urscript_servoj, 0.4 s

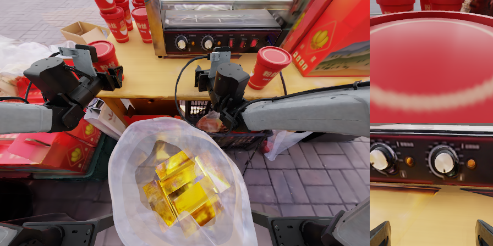R joints 35 120 65 49 29 1, 507 -97 53, 99 9 -9, 10 -99 3, 75. L joints -10 106 48 49 0 -1, 506 265 53, 98 -16 -15, -16 -99 1, 82. Camera 109 -1 344, 49 -1 -87, -2 -100 1
servoj([0.6132, 2.0875, 1.1319, 0.8556, 0.5141, 0.0205]) # right
rq_move(60) # right
servoj([-0.1692, 1.8429, 0.8414, 0.8536, -0.0029, -0.0099]) # left
rq_move(42) # left

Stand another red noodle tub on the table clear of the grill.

servoj([0.5501, 2.2893, 1.4843, 0.7937, 0.5237, -0.0001]) # right
rq_move(84) # right
servoj([-0.1696, 1.8594, 0.8446, 0.8449, 0.0046, -0.0057]) # left
rq_move(54) # left
